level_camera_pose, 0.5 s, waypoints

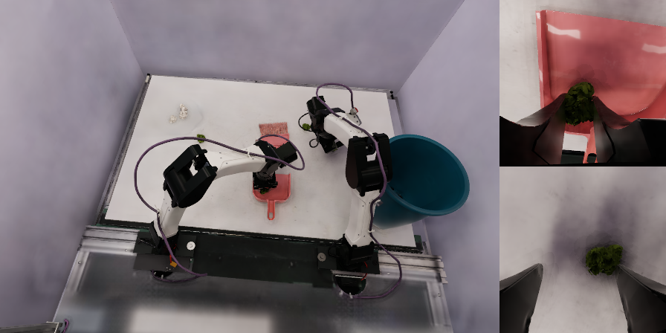R 326 911 591, 58 76 29, 33 11 -94, 76. L 60 918 384, -1 98 22, 100 -1 8, 25. Camera 947, 1 89 46, 100 -1 0
R582728398558576529533511406076 L515729346499598522600499508025

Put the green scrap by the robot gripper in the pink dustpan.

R582729396559576527533508406077 L515729346499598522600499508023
